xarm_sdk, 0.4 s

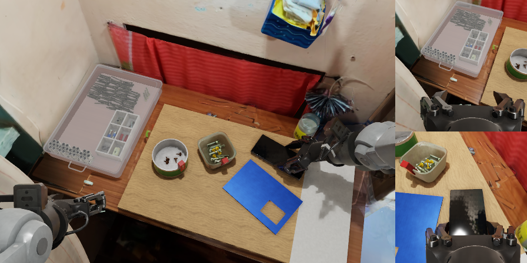R 457 -317 48, 43 37 -83, 63 -78 -2, 73. L 427 205 204, 56 -13 -82, -22 -98 1, 89. Camera 123 27 896, 49 -14 -86, -27 -96 0
right.set_servo_cartesian([456.9, -316.7, 48.1, -178.7, -34.2, 38.4])
right.set_gripper_position(693)
left.set_servo_cartesian([427.2, 205.4, 203.8, 179.5, -34.9, -12.2])
left.set_gripper_position(842)

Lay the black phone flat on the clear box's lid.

right.set_servo_cartesian([464.9, -317.4, 128.1, -179.9, -35.1, 39.1])
right.set_gripper_position(303)
left.set_servo_cartesian([426.9, 205.3, 203.7, 179.4, -34.9, -12.1])
left.set_gripper_position(850)
